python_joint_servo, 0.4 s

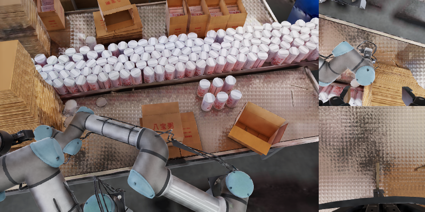R joints 149 -27 37 -106 -100 57, 382 505 43, 21 0 -98, -4 100 -1, 3. L joints 107 -127 94 -80 -91 2, 219 510 512, 36 10 -93, -27 96 0, 87. Camera -116 70 1254, 47 -8 -88, -16 -99 0
right.servo_j([2.601, -0.468, 0.648, -1.856, -1.747, 0.989])
right.gripper.move(0.003)
left.servo_j([1.876, -2.208, 1.647, -1.390, -1.587, 0.038])
left.gripper.move(0.087)

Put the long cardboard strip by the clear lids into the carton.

right.servo_j([2.527, -0.879, 1.181, -1.983, -1.720, 0.929])
right.gripper.move(0.000)
